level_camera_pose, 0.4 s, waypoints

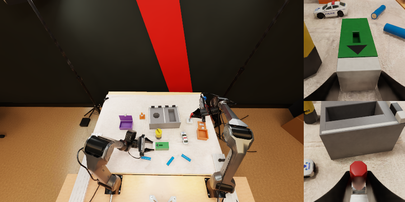R 288 775 490, -80 59 10, 12 0 99, 16. L -20 852 288, 91 41 -1, -1 0 -100, 44. Camera 876, -2 77 63, 100 3 0
R572694373420559510512500599016 L495713322591541499499500400044

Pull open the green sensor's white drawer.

R572696373420559511513499599000 L495713322592540499499500400000
